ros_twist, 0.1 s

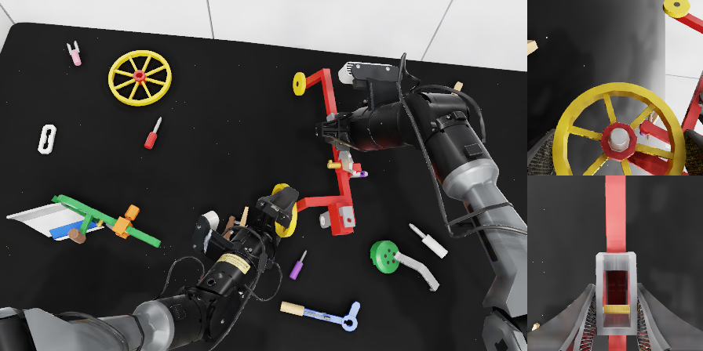R 452 -95 108, 31 39 -87, 23 -92 -33, 23. L 328 -14 61, 79 -41 -46, 41 -20 89, 83. Camera 103 -8 800, 36 3 -93, 9 -100 0

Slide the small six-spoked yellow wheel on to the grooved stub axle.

right_twist: {linear: {x: -0.009, y: 0.010, z: 0.000}, angular: {x: -0.03, y: -0.05, z: 0.00}}
right_gripper: {position: 0.000}
left_twist: {linear: {x: 0.003, y: 0.002, z: -0.003}, angular: {x: 0.00, y: 0.00, z: 0.00}}
left_gripper: {position: 0.042}
